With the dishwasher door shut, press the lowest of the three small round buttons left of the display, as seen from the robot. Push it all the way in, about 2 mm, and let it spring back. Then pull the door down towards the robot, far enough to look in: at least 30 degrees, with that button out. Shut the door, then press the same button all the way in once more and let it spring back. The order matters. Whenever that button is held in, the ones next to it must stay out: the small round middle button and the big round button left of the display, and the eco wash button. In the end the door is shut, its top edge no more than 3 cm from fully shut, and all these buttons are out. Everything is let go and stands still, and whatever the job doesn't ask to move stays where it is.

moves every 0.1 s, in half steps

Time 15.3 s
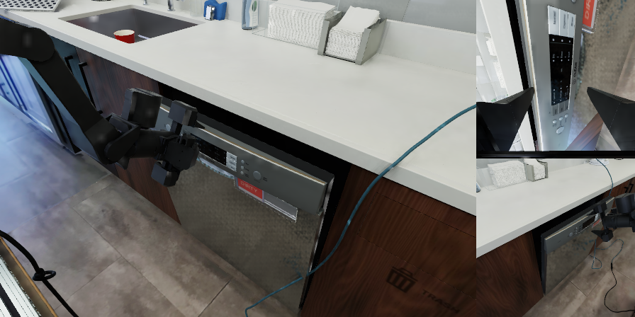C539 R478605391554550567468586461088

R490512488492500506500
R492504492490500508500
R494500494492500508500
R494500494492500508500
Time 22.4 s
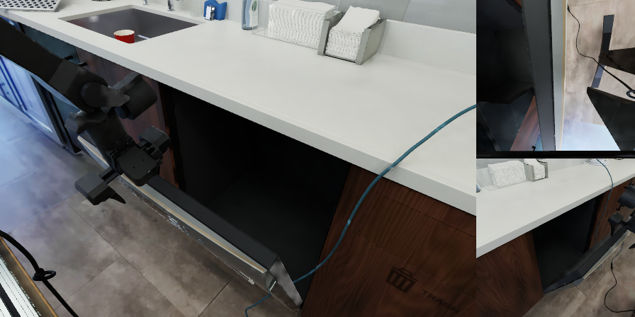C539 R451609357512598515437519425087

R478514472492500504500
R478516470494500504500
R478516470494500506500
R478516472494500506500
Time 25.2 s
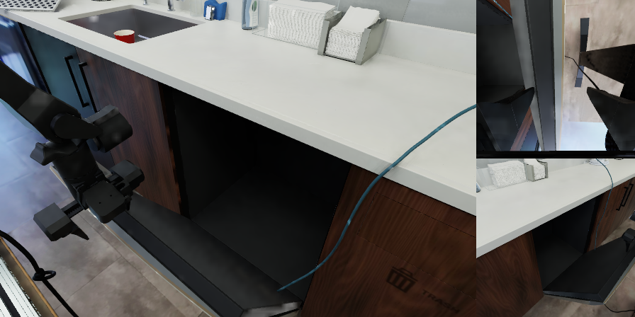C539 R437618340504600504436505423087

R496502496
R498502496
hold
R498502496
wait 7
R506506508
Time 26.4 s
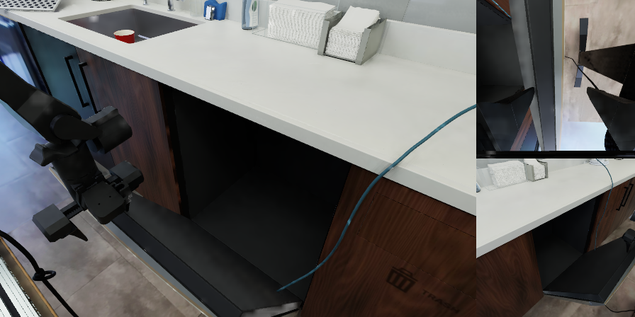C539 R437618340503600503436504423087

R512512516
R516516520
R518516524504500498500
R516516524
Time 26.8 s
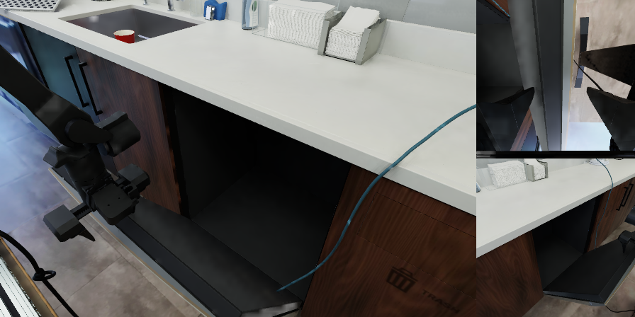C539 R439622343502600503436504423087

R518514524
R518514522
R516512520
R514504518504500498500
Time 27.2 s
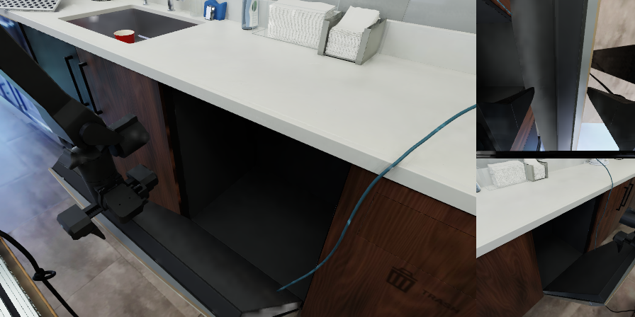C539 R442625346502600503436504423087

R512496514
R510492514504500496500
R510492514
R510492514504500498500
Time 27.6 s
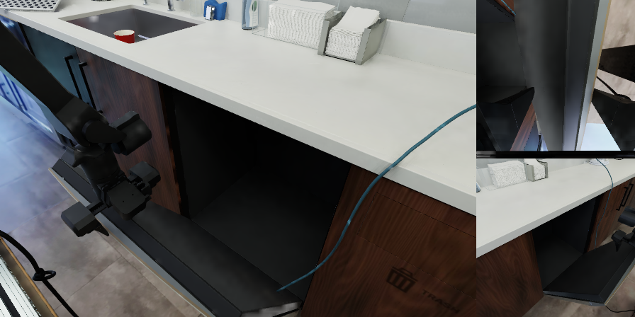C539 R443624348503600504436505423087

R512490516506500498500
R516486520504500496500
R520480524
R524476530508500494500
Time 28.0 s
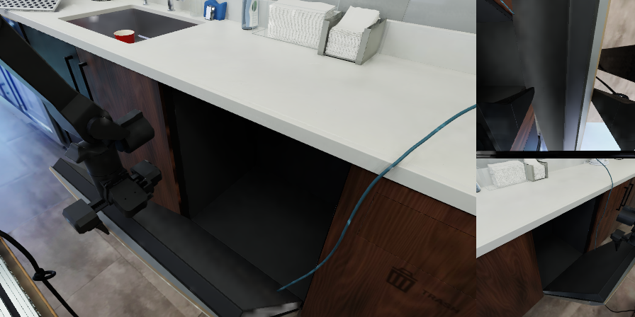C539 R443624349502600503436503423087

R524472532512500492500
R526470534514500490500
R529470538514500490500
R529470536514502490500
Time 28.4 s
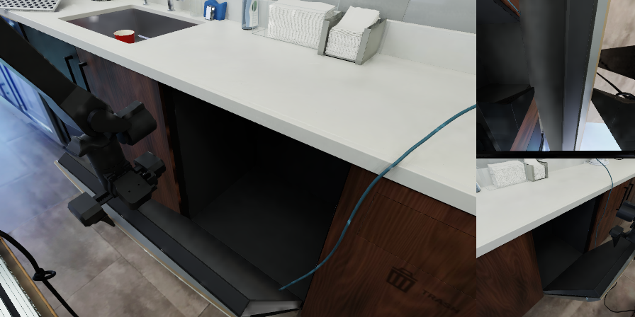C539 R446620352505600507437509423087

R529468536514500488500
R527468536514500490500
R524472532512500490500
R526472532514502490500
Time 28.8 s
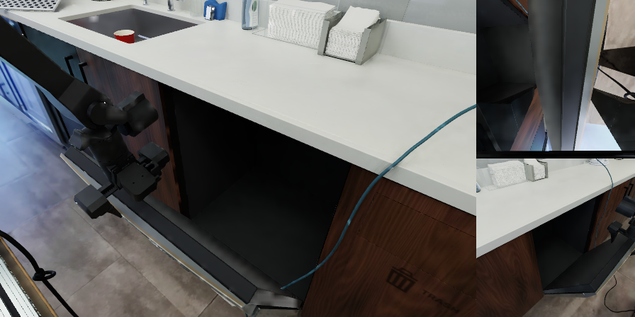C539 R449617355509599512437515424087

R526470534514500488500
R531468536514500488500
R531466538516500488500
R529468536516500490500
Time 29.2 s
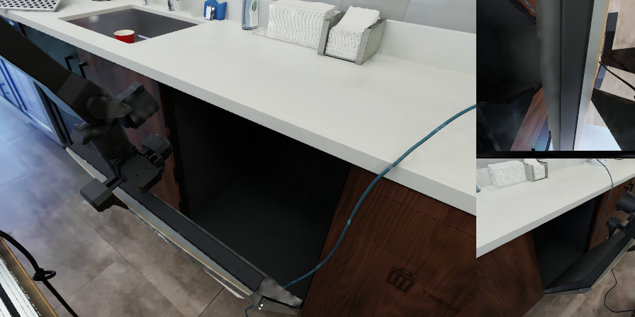C539 R452614359513598517438522425087

R528468534516500488500
R529468536516502488500
R522474528512502490500
R522474528512500490500
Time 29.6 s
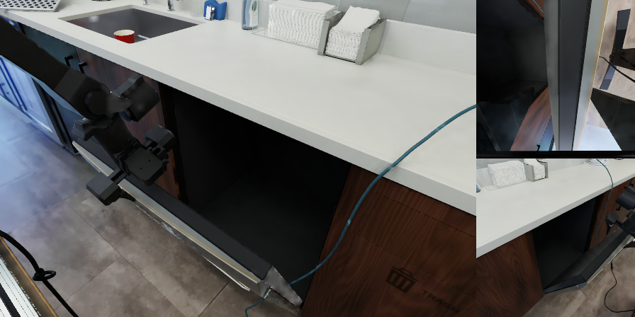C539 R455611362517596523439528426087

R524470532514500490500
R530468534514500488500
R529468536516500488500
R526468534516500488500
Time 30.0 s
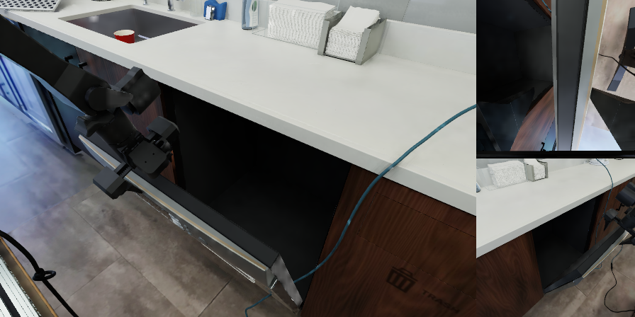C539 R458608367522593529440536428087

R526468534514502488500
R526472532512502490500
R526472532514500490500
R526470532516500488500
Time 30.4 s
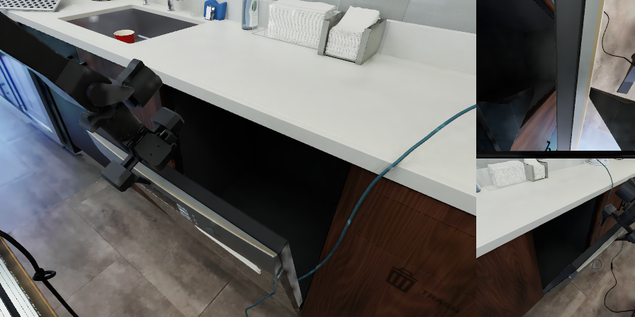C539 R461605371527590534442543431087

R526472530514500488500
R524470532514500488500
R526472532514502490500
R524472530514500490500
